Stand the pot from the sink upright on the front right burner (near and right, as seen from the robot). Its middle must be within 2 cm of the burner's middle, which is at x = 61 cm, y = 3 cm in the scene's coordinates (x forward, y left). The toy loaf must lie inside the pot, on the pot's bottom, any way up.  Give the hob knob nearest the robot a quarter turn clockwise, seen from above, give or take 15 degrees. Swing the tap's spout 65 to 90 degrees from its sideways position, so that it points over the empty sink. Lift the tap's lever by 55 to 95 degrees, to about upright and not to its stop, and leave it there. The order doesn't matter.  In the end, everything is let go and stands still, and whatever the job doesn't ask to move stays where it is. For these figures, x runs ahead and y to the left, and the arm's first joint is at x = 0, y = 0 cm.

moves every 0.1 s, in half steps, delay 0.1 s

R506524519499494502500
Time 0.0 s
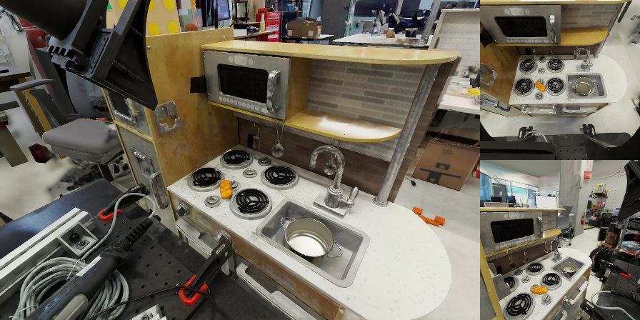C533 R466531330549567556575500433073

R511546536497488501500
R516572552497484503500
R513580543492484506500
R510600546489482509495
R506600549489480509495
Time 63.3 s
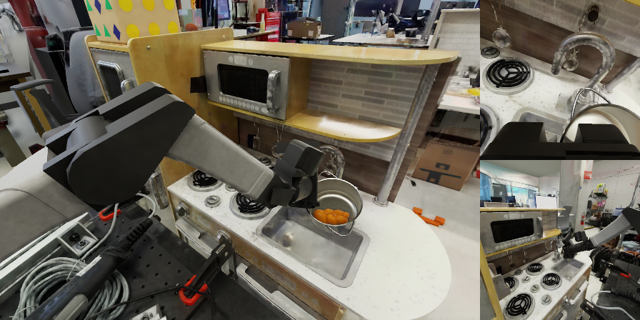C533 R544612367549550572587476457008

R574492507521524469492
R569496503518522472492
R558490499514520477492
R552484501512516479492
R551480505511514481492
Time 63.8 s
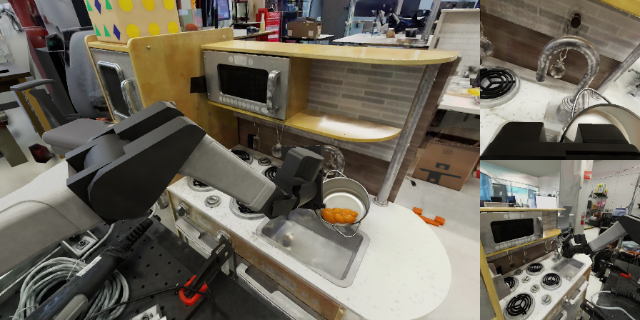C533 R550613369557541571582473450008

R552484509511512481492
R546494508508512482492
R539506505507512486492
R532512500504512489492
R528510497503512491492
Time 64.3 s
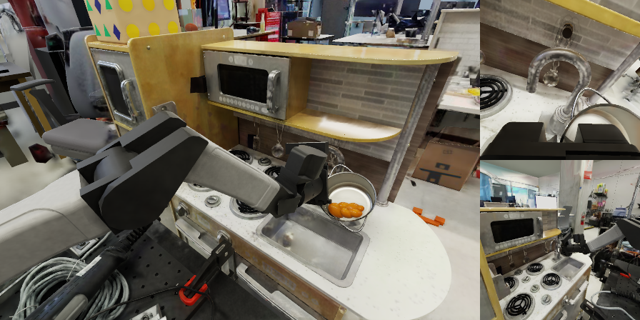C533 R555611371560535572580471448008

R525506496503510491492
R523504493503510491492
R521504495503510491492
R521504495503510492492
R519504494503508492492
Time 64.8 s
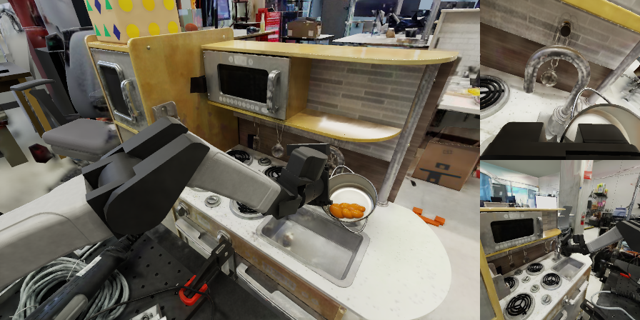C533 R556612371561535571579470446008

R514496496503506492492
R511490499503504492492
R510484501503502492492
R508484503
R503490503
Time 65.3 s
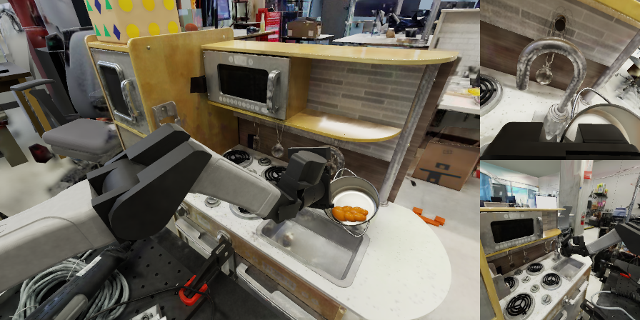C533 R558613370565533569576468444008

R499496502
hold
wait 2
R504508501499502502492
R508514503501502504492
R512522502501504504492
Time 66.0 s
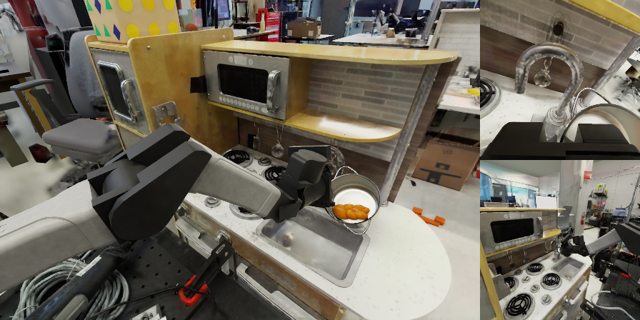C533 R559611371565530569575468443008

R507536498499504510492
R498546493495504513492
R493554489493504514492
R491556489493504514492
R493550489494504513492
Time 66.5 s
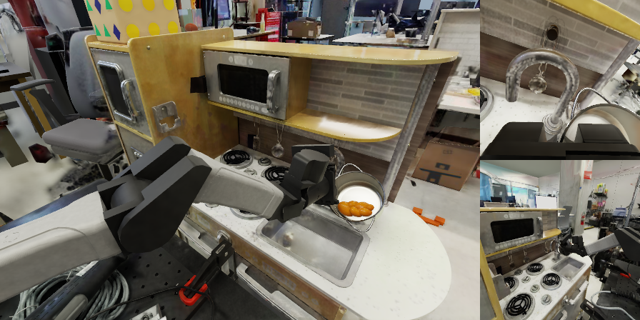C533 R562612372567527569574468441008

R493546491494502513492
R493544491494502513492
R493538491494502511492
R491534490494502511492
R488532492494500511492
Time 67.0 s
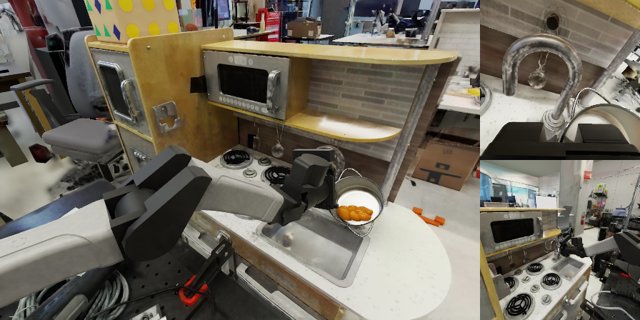C533 R562615372567529568574468441008

R488532492494500511492
R488532492494500511492
R488532492494500511492
R490532492496500511492
R489528494497500509492
R493522495497500508492
R497510497
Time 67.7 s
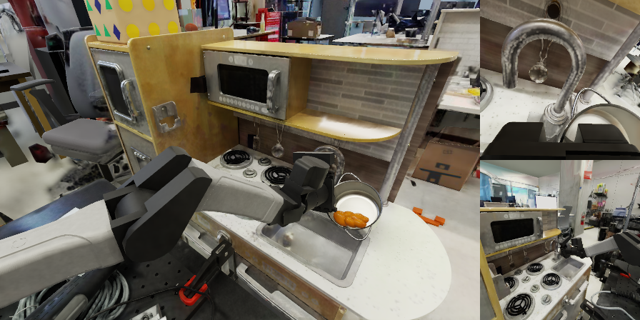C533 R561618371567533567575470441008

hold
R503490503
R503490503
R503490503
R503490503
R503490503
R503490503
R503490503
R503490503
R503492503
R503492503
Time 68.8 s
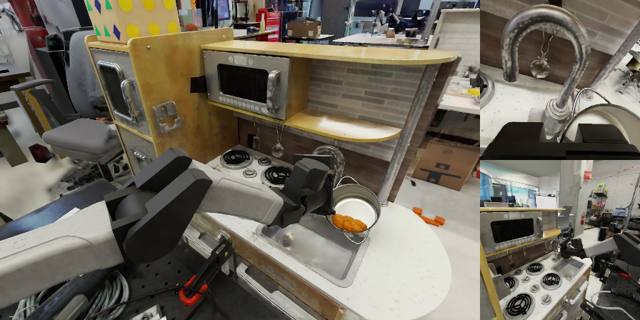C533 R561620371566535567575471441008

R502494501
hold
R498504499
R498504499
R496510499
R497516497497500503492
R495520496
R495526496496500505492
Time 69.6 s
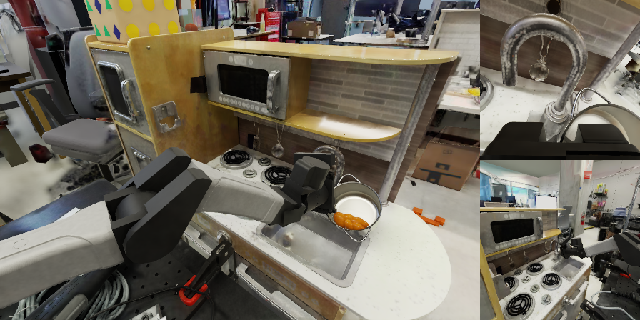C533 R561618371566534567575470441008

R493528495495500507492
R492528493495500507492
R488528492495500507492
R488526492496500505492
R487528489495500507492
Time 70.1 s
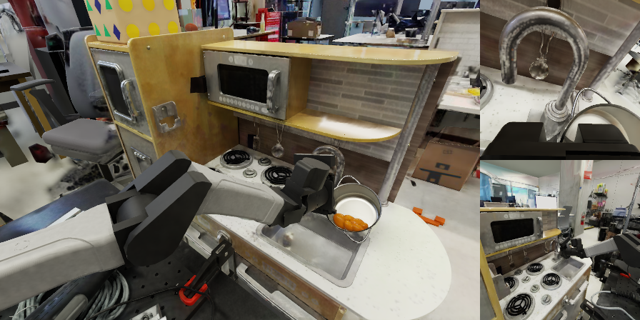C533 R561619371566534567575470441008

R486532487495500507492
R486524491496498505492
R487520494496498505492
R487518494495498507492
R487518494495498507492
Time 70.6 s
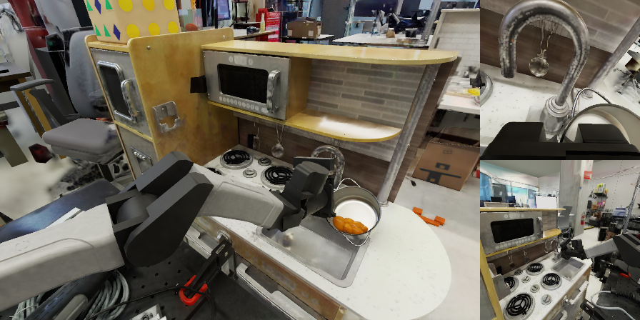C533 R561621370567534566575470440008

R486520493495498507492
R487518495495498507492
R487518495495498509492
R489512496495500509492
R491512495495500509492
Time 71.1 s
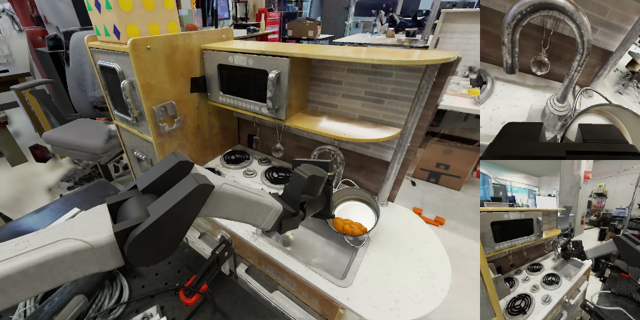C533 R560622370566533567575470441008

R493508495495500507492
R496504499
R496504499
hold
hold
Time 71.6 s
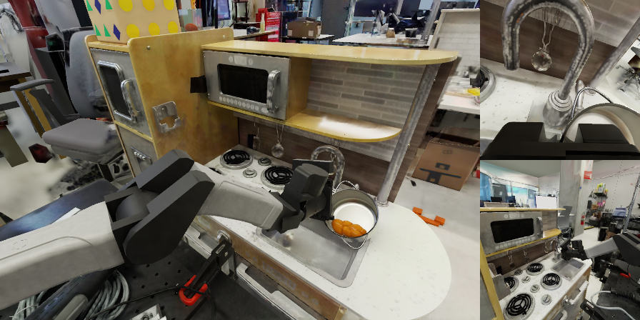C533 R559623369565537566576472441008

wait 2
R497506503
R496510505497500503492
R494514504
R494516500
R494520498497502503492
R493522495
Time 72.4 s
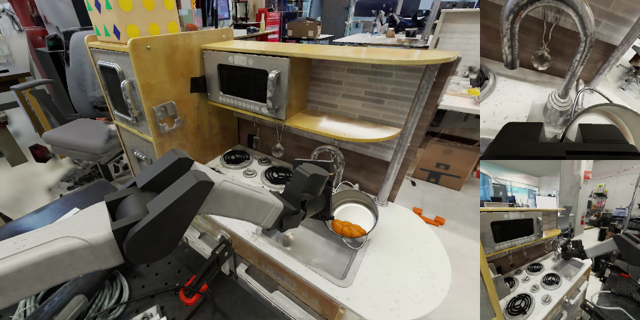C533 R559623369565538566576472441008

R493522495
R493522495
R493522495
R493524495
R493522495
R493522495
R492522497
R492520497
R492520497
R492518499
R495512502
R499500508
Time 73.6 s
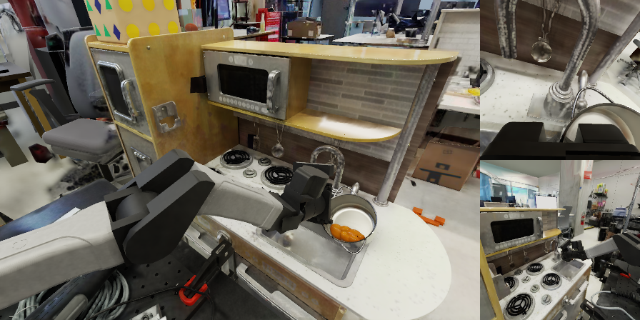C533 R558627367564542564576473441008

R510486508506498494492
R513484506506498494492
R511484506506498494492
R511484506506498494492
R511484506506498494492
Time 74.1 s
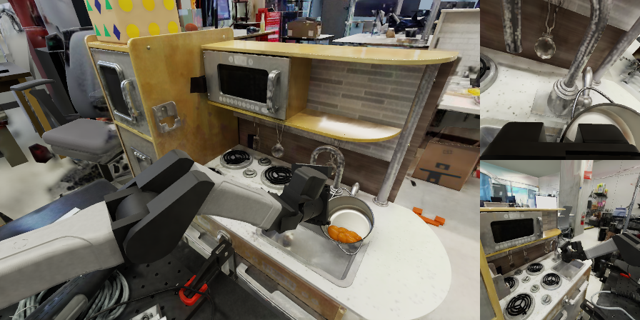C533 R557628368564543564577473442008

R508486507506498494492
R507486509506498494492
R506486508505498493492
R504484506505498493492
R501480503505498493492
R499478497505498493492
R495476496504498495492
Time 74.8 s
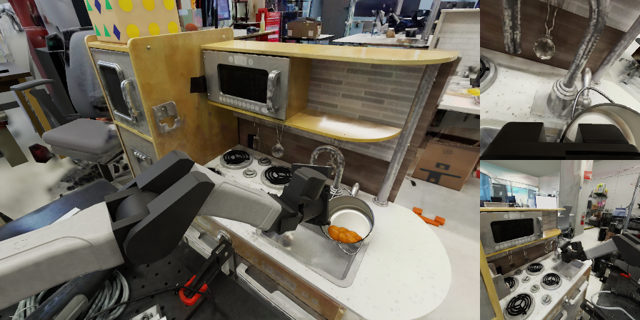C533 R557628368565541564576472441008

R489472490498492495492
R486468485493488495492
R493456483489480490492
R508442484486472480492
R524432491488474479492
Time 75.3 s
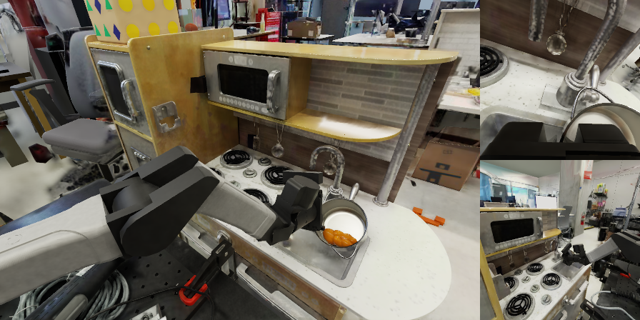C533 R553630367561540569580469448008

R534428499490480480492
R537426502493490483492
R542426506495494483492
R544434509497496484492
R540448506498498487492
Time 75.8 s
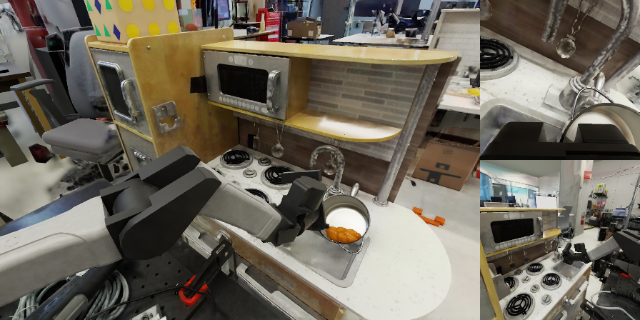C533 R554627367555540574583463458008

R532470498497500490492
R522492493495500496492
R515506493494500498492
R513500492494500498492
R506498496494500500492
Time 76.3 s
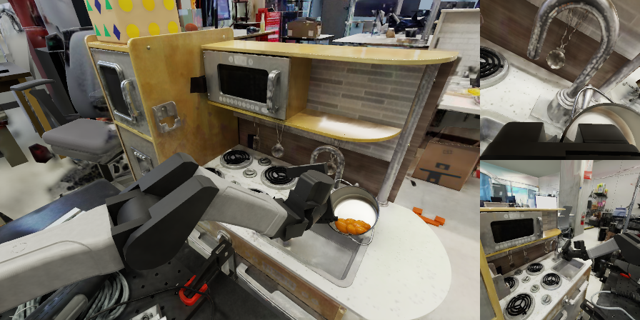C533 R559624368556536574581460458008

R503492497494500500492
R504492495494500500492
R506492494494500500492
R506492494494500500492
R503492497
R503494499
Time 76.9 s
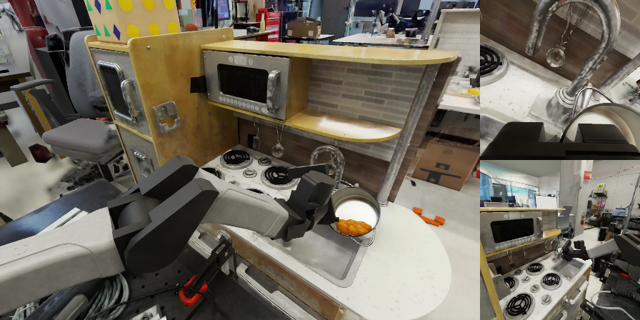C533 R560624368556537574581459459008

R503494499
R503494497
R503494499
R503494499
R501494498
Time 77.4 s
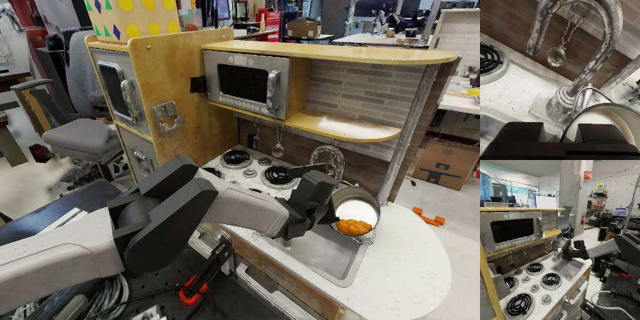C533 R560624368556538574582459460008

R501494498
R501494498
R500494500
R501494498
R500496500
R500496500
R500496500
R500496500
R502496501
R502494501
R504494501
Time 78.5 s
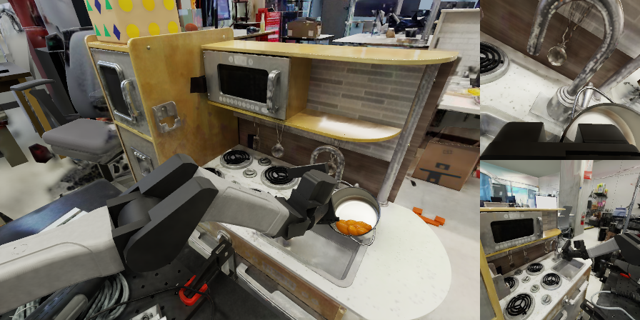C533 R559624368555539574582459460008

R504496501
R506498502
R506500502
R506500502
R505504504
R507506505
R506510502501502498492
R504514501
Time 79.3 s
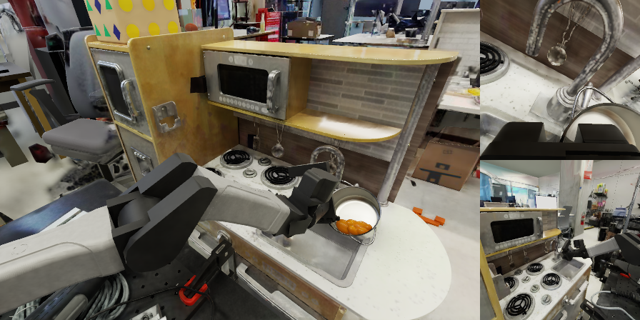C533 R559624368555540573583460460008

R502520501501500498492
R501522498
R500522500
R498526499503500497492
R498526499
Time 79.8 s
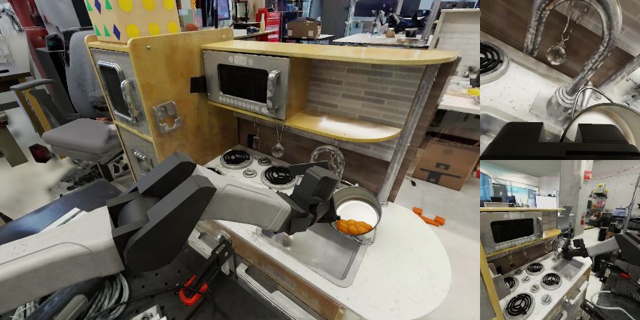C533 R559624367555542573583461460008

R498526499
R496528499
R496528499
R497530497
R494530498
R494530498
R495532496
R495532496
R495532496
R495530496
R495530496
R493530495
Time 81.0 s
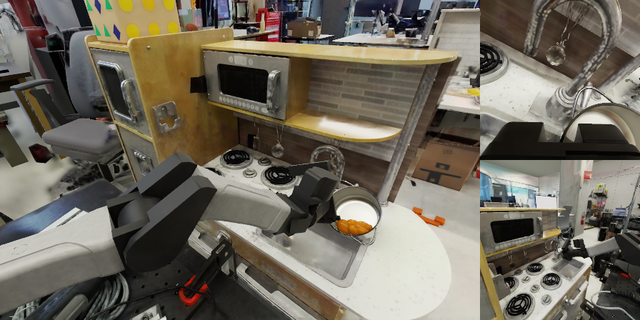C533 R560624367555540573582460460008

R493530495
R492530493
R490528492495500507492
R490528492495500509492
R490528492495500509492
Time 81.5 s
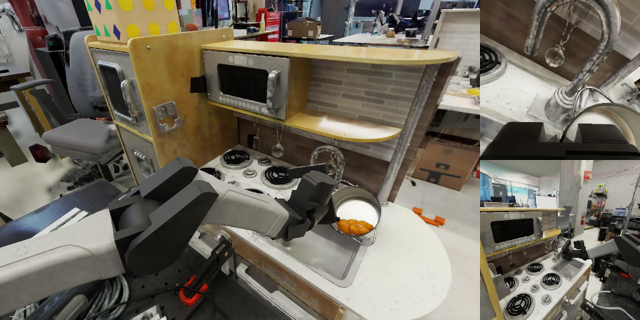C533 R560624368557537574581458459008

R490526492495500509492
R490526492495500509492
R490526492495500509492
R489524494495500509492
R489522494495500509492
R491518495495500507492
R492512499496500505492
R493504502
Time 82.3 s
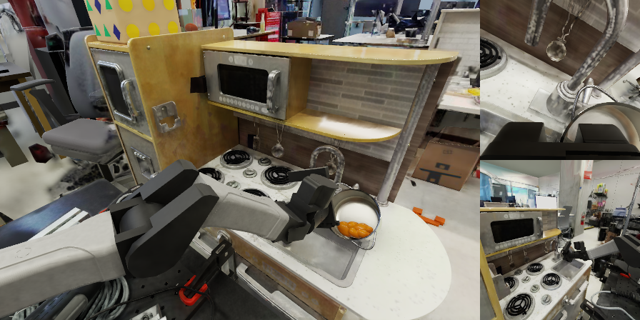C533 R560627366556539573582459459008

R496500505
hold
R499496504
R499496504
R499496504
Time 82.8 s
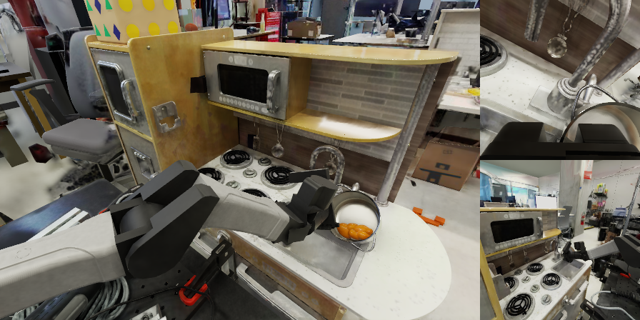C533 R560628366556540572582460459008

R499496504
R499496504
R499496504
R499496504
R497492503
R496488501
R494486500
R493480502
R489476501499502504492
R487470500497504508492
R485466499497508509492
